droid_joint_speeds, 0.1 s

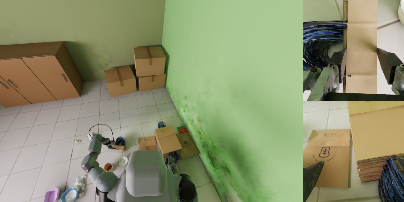R joints -114 73 27 124 12 -14 3, 305 -200 249, 81 13 -57, 15 -99 -2, 101. L joints 23 -50 19 -31 6 -36 69, 466 366 99, -1 -51 -86, -99 14 -7, 43. Camera -73 -1 1545, 66 -4 -75, -4 -100 3

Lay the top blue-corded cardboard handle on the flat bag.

[0.00, 0.00, 0.00, 0.00, 0.00, 0.00, 0.00, 0.00, 0.02, 0.02, -0.01, -0.06, -0.01, 0.04, 0.00, 0.64]
